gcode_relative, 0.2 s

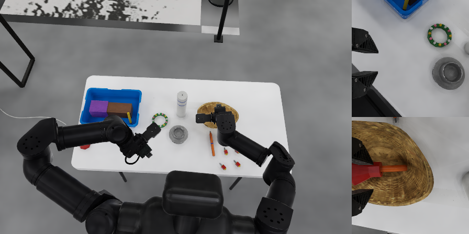R 619 -166 80, 51 -10 -86, 86 16 49, 44. L 328 201 190, 24 2 -97, -66 -73 -18, 33. Camera -26 35 1298, 44 3 -90, 9 -100 1

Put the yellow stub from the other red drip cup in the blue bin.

T1 G91 G1 X-0.6 Y0.6 Z8.9 A0.0 B0.0 C0.0 S45.7
T2 G91 G1 X-3.7 Y19.4 Z-0.6 A-0.6 B-1.7 C0.8 S34.3
